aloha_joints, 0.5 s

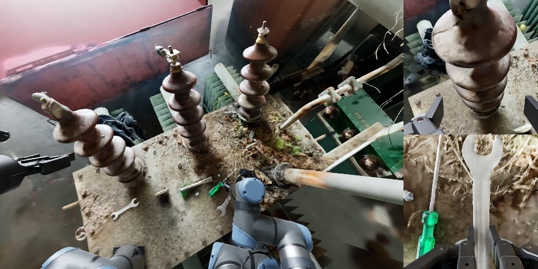R joints 75 -111 151 -130 -89 23, 274 -209 49, 1 0 -100, -62 -79 -1, 18. L joints 73 -127 111 -104 -81 -17, 373 342 436, 51 -1 -86, 2 -100 2, 87. Camera 250 -44 857, 39 -3 -92, -3 -100 2
[1.275, -2.212, 1.936, -1.810, -1.422, -0.291, 0.99, 1.315, -1.933, 2.632, -2.275, -1.561, 0.394, 0.21]

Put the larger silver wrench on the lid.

[1.275, -2.212, 1.936, -1.810, -1.422, -0.291, 0.99, 1.316, -1.832, 2.680, -2.423, -1.562, 0.395, 0.00]
